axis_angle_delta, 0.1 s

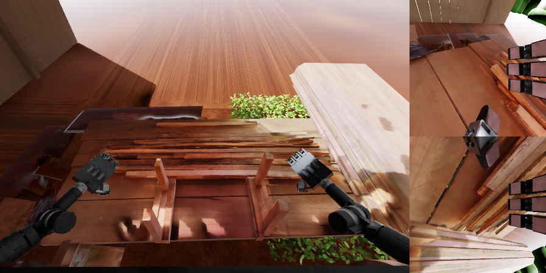R 649 -498 131, 29 51 -81, 91 -40 8, 70, tips -29 90 162, -16 162 187, -20 187 165, -19 205 135. L 633 500 126, 25 -48 -84, -92 -39 -5, 69, tips -27 -96 159, -15 -169 179, -23 -191 154, -22 -209 125. Base. Camera 110 -1 989, 69 -1 -73, 0 -100 0

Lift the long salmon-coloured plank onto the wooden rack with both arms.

right position: 0.0 0.0 0.0; gripper: 7.0; index: 0.0 -0.1 0.0; middle: -0.1 -0.1 0.0; ring: 0.0 0.0 0.0
left position: 0.0 0.0 0.0; rotation: 0.20 0.84 -0.50 0.1; gripper: 6.9; thumb: -0.1 0.1 0.1; index: 0.0 0.1 0.0; middle: 0.1 -0.1 0.0; ring: 0.0 0.0 0.0
base: 0.9 0.5 -0.1
